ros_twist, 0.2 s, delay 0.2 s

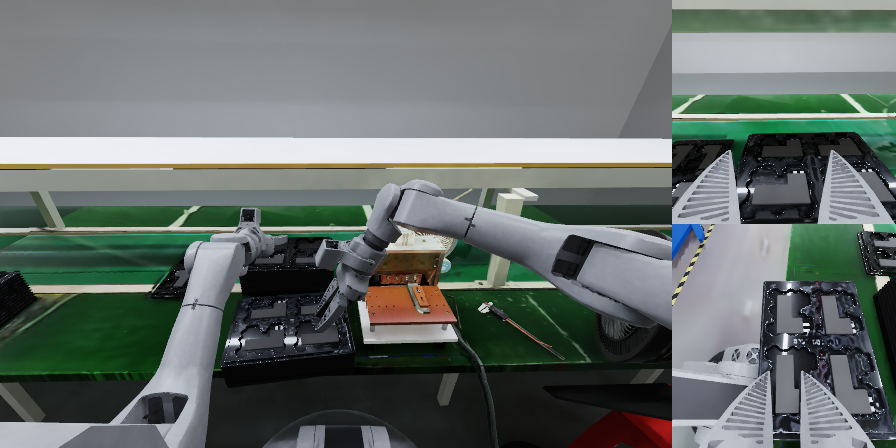R 242 56 146, -6 47 -88, 99 12 0, 36. L 520 249 211, 91 3 -42, 3 -100 -1, 119. Base. Camera -240 27 657, 89 -1 -46, 0 -100 1

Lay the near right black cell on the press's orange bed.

right_twist: {linear: {x: 0.000, y: 0.000, z: 0.000}, angular: {x: 0.00, y: 0.00, z: 0.00}}
right_gripper: {position: 0.038}
left_twist: {linear: {x: 0.000, y: 0.000, z: 0.000}, angular: {x: 0.00, y: 0.00, z: 0.00}}
left_gripper: {position: 0.119}
cmd_vel: {linear: {x: 0.002, y: 0.000}, angular: {z: 0.00}}
